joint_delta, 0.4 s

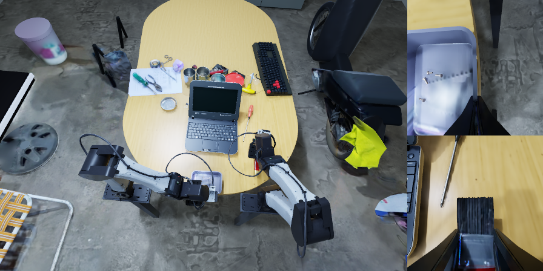R joints 17 54 21 -18 13 14, 254 -275 66, 66 -5 -75, -5 -100 2, 39. L joints -94 89 44 -18 -14 0, 16 -32 44, 21 -45 -87, -97 -4 -22, 4. Camera -198 -31 987, 47 2 -88, 8 -100 2

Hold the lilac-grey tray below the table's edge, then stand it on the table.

R454611438739450440461 L580481478536557593496
